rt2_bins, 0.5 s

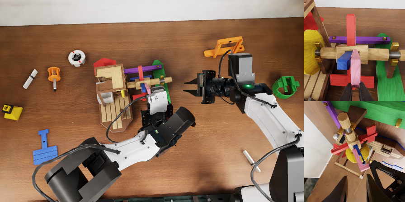R 364 -101 170, 33 76 -56, -89 4 -46, 18. L 347 20 123, 88 22 -42, 21 -97 -7, 8. Camera 19 32 914, 37 -2 -93, -4 -100 0

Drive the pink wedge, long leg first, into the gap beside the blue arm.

0 128 128 128 128 128 128 204 128 128 128 129 129 128 255
